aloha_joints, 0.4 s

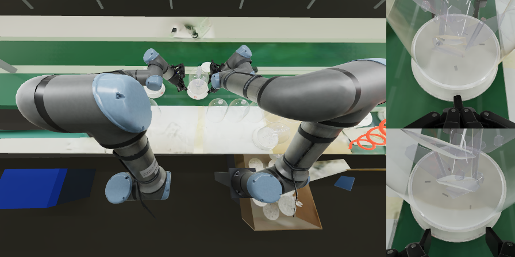R joints -73 -122 -97 -43 121 -76, 626 -109 56, -5 52 -85, 100 8 -1, 76. L joints -89 -117 -102 -48 59 85, 611 48 65, 4 -52 -85, -100 -9 1, 0. Camera 71 -1 755, 33 0 -94, 0 -100 1
[-1.545, -2.049, -1.787, -0.844, 1.023, 1.491, 0.00, -1.274, -2.132, -1.701, -0.759, 2.106, -1.323, 0.87]

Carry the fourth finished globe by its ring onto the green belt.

[-1.547, -2.088, -1.788, -0.800, 1.013, 1.493, 0.00, -1.272, -2.170, -1.698, -0.718, 2.118, -1.328, 0.86]
